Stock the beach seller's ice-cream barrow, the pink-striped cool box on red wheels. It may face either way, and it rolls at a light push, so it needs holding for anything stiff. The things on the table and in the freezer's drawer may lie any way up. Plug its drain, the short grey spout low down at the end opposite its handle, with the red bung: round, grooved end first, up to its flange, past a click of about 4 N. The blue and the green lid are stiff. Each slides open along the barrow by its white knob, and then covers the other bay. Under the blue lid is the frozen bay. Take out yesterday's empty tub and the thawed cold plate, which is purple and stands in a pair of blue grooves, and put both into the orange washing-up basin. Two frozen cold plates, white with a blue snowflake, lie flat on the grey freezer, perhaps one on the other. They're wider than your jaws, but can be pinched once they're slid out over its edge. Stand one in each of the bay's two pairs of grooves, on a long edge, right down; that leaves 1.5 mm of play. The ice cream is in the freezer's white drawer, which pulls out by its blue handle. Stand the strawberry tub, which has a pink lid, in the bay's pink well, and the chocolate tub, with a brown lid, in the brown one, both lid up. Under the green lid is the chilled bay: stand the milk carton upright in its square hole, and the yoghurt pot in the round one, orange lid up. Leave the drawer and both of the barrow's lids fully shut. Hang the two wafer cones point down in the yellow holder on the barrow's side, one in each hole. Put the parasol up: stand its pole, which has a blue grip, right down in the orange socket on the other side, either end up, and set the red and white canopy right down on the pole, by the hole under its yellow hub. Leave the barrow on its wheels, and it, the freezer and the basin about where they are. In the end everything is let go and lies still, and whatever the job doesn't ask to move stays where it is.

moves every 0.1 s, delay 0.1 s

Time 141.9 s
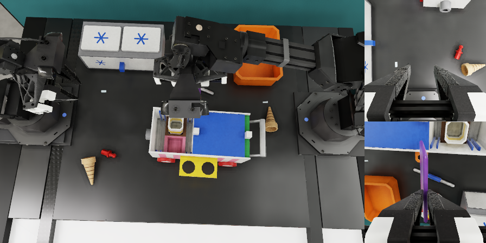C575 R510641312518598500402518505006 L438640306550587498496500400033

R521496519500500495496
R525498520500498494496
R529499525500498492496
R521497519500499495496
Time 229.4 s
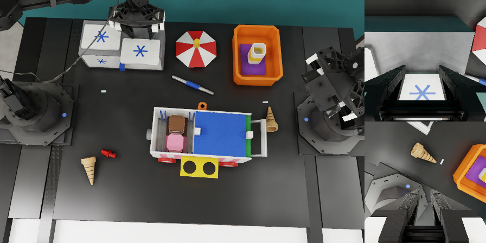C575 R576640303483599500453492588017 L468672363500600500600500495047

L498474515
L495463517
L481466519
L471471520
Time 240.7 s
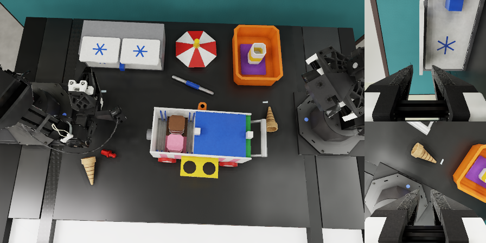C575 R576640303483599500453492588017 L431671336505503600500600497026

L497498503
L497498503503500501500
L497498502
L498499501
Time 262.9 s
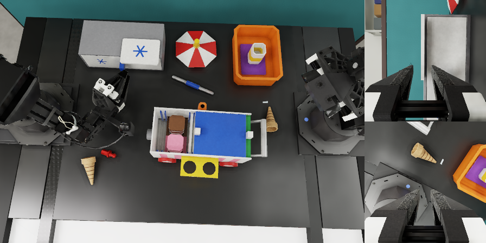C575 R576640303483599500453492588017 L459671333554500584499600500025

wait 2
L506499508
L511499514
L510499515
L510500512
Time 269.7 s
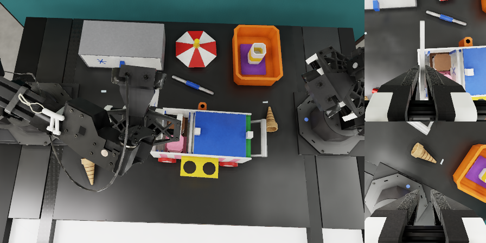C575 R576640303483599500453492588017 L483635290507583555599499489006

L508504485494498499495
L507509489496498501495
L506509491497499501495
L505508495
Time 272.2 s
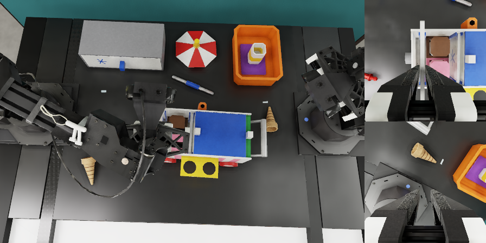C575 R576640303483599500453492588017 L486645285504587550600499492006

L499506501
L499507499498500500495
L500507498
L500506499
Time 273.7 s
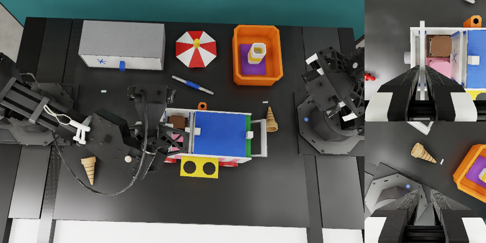C575 R576640303483599500453492588017 L485650286504588547600500493006

L500516500
L500522499
L501525499
L501520499
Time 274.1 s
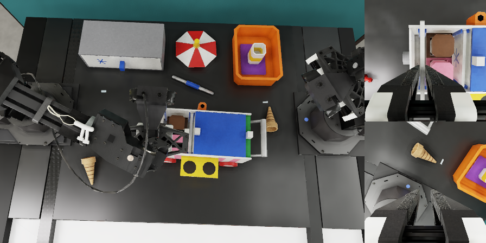C575 R576640303483599500453492588017 L485655286505588547600499492006

L501520499
L500518498
L500518499
L500517499
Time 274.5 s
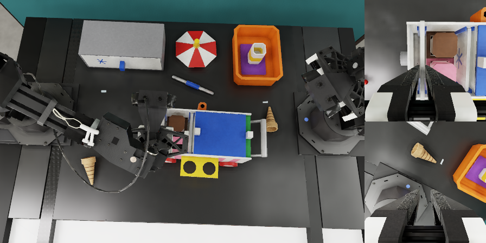C575 R576640303483599500453492588017 L485661286505589546600498492006

L500513499
L500511499
L500510500
L500512500
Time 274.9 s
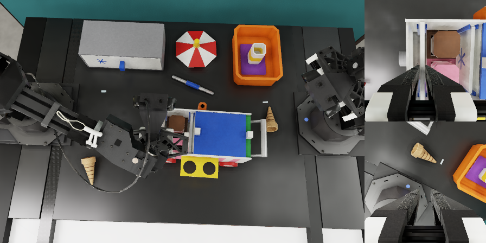C575 R576640303483599500453492588017 L486664286505589546600498492006

L500512500
L500512499
L500508500
L500506500
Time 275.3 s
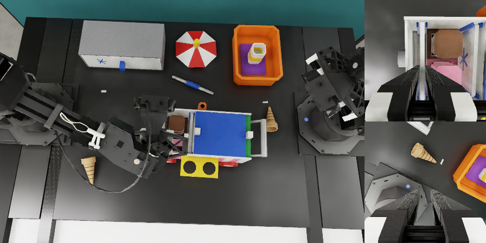C575 R576640303483599500453492588017 L485667286505589546600499492006

L500504500
L500503499
L500502500
L500502500
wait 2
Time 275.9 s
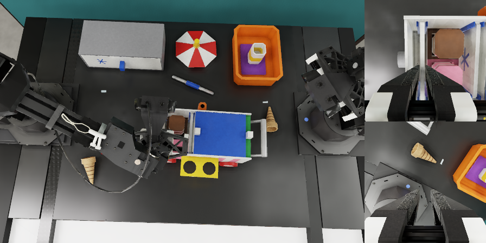C575 R576640303483599500453492588017 L485667286504589546600499492006

hold
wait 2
L500500499500500500514
L500500499500500500507
hold
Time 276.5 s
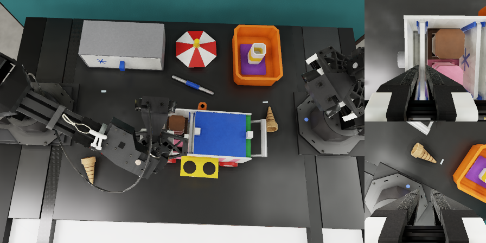C575 R576640303483599500453492588017 L485668286504588547600499492013

hold
hold
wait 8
R498500498499504504500 L502498499
R497500497497507509500 L504497498499500499500
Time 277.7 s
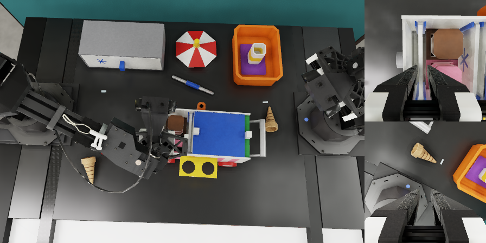C575 R576640302480598500455491589017 L485668286504588547600500492012

R492503491495510513500 L503484492
R489505486494511514500 L501473487
R484508481494511514518 L501473487499505499500
R481509479495511514518 L501476488499511500500
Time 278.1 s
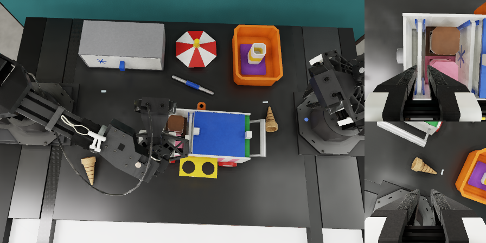C575 R571641298464593498472491595029 L485663282504588546599501490012

R479509479495510514510 L502480494498517501500
R478510478496509513500 L503481497498521501500
R478511480496509513500 L507481499497522501500
R478512481496508512500 L508483500497523501500
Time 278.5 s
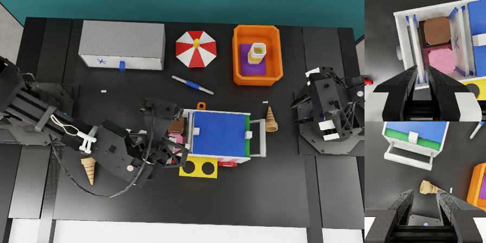C575 R565644291451587499485493599034 L487659281511590543595504469012

R479512482497507511500 L510483502497523501500
R480511484497506511500 L512482505497522500500
R482511488498506510500 L514483507497521500500
R483510492498506510500 L515483508497521500500
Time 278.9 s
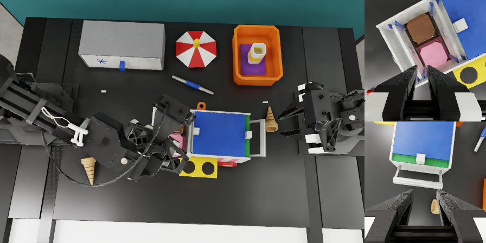C575 R557649285439579501498497600034 L490655281519592535580507440012

R486510494499505508500 L517483507497521500500
R488509494499504508500 L519481507497522500500
R490508496499503506500 L520481507496522499521
R492507498500502505500 L520482507496521499521
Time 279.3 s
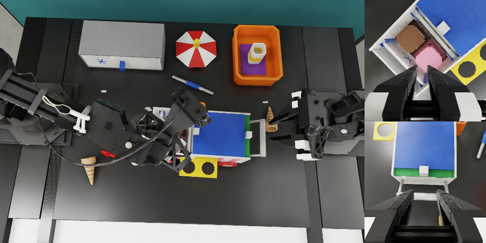C575 R553651284433574503504500600034 L495653282522594528562508422020

R493506499500502504500 L519484507496521499513
R494505499500501504500 L519485507496521499500
R495505499 L519488507496521499500
R495504500 L519490507496521499500
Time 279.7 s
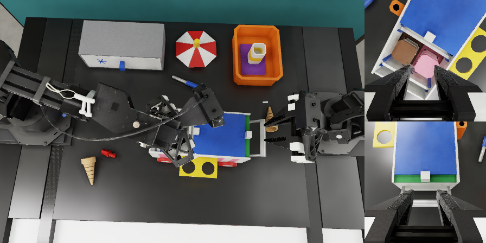C575 R551653283430572504506501600034 L500650284526595517539506408033

R495504500 L518495506497521500500
R495505502 L517498506497521500500
R496504503 L514500504497521500500
R496504503500502501500 L512501503497519500500
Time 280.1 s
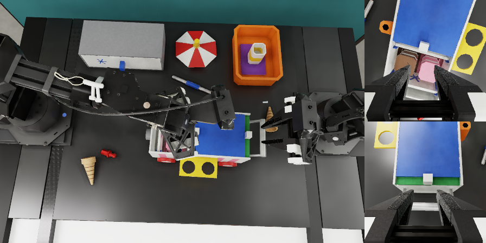C575 R549654283430571503505501600034 L505651286526596505509503400033

R497503503 L511501502497516500500
R498502502 L509501502497513500500
R499502502 L508501502498508499500
R499501503 L507502502498503498500
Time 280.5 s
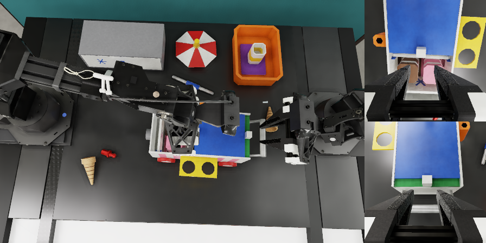C575 R549655283430571504507501600034 L506653286524597500495501400033

R499500502 L507503501499502497500
R499500502 L507505502
R500501502 L505504503
L503503502
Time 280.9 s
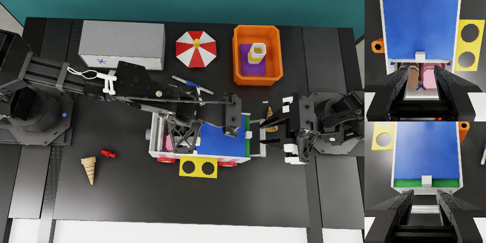C575 R549655283430571504506501600034 L508654285526597499493501400033

L501501502
L501501503
L501501503
L502500503
L501500503
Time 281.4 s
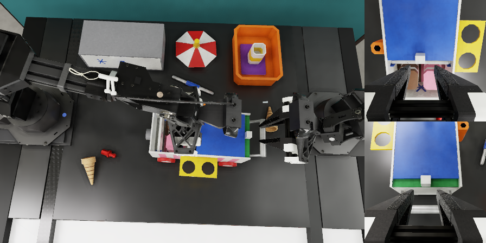C575 R549655283430571504507500600034 L508654286526597499493500400033

L501499502
hold
hold
hold
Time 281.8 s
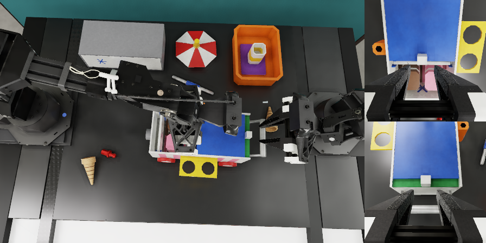C575 R549655283430571504507501600034 L508655286526597498493500400033

R494504500 L501506500
R489508500 L502511500
R487511501 L502515500
R489511501 L502514500
R491509501 L502512500
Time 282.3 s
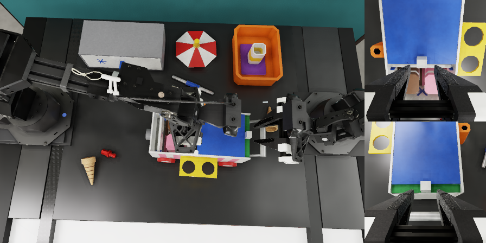C575 R545658284429571504507501600034 L509658286527596498493500400033

R493508500 L501511500
R494508500 L501511501
R494508500 L502511501
R494508501 L502511501
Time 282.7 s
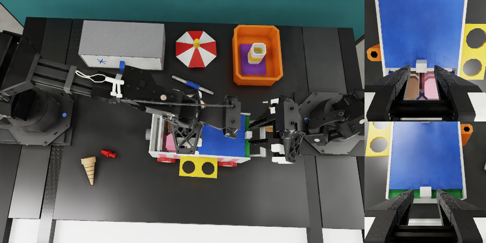C575 R542660284429571504507501600034 L510661286527596498493500400033

R496506501 L501507500
R498504501 L500505500
R500502500 L500503500
R500502500501499500466 L500503500500500501466
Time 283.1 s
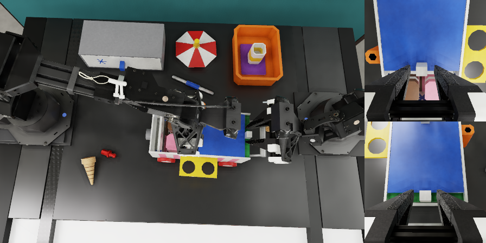C575 R542661284429571504507501600034 L510662286527596498493500400033

R500502500501500500466 L500502500500500501466
R500501500500500500480 L500501500500500501480
R500501500500500499486 L500501499500500501485
R501502500500500499486 L500501499500500500485
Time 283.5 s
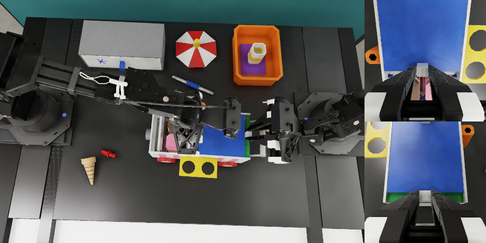C575 R542661284429570504506500600016 L510662286526596499493500400016

R500501500500500500486 L500501499499500500485
hold
hold
hold
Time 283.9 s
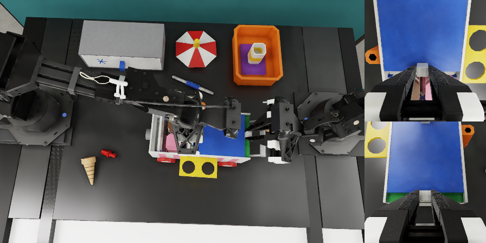C575 R542661284429570504506500600016 L510662286526596498493500400016

hold
L489501500
L478501501
L467501502
L461501501
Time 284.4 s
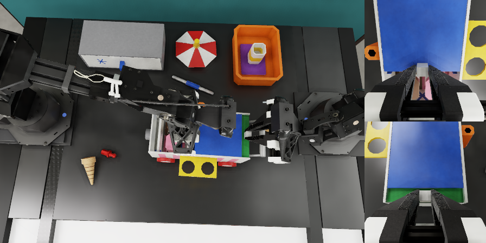C575 R541661284429570504506500600016 L505662287527596497493499400016

L459502502
L460501502
L471501501
L474501501
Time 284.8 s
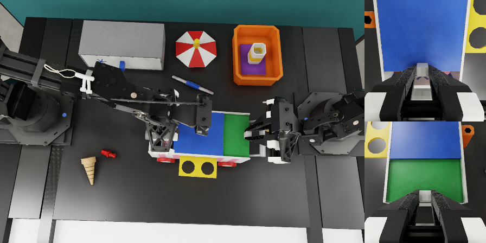C575 R541661284429570504506500600016 L493662287527596497493499400016

L476501501
L476501501
L480501500
L486501500
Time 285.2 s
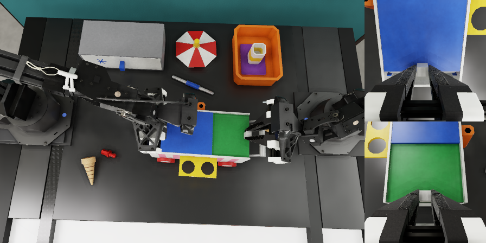C575 R541661284429570504506500600016 L487662288527596497493499400016

L488501500
L488501501
L487501500
L487501500
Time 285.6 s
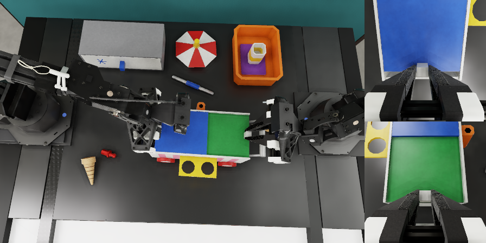C575 R541661284429570504506500600016 L484662288527596497493499400016

L487502500
L487501500
L491501500
L494501500
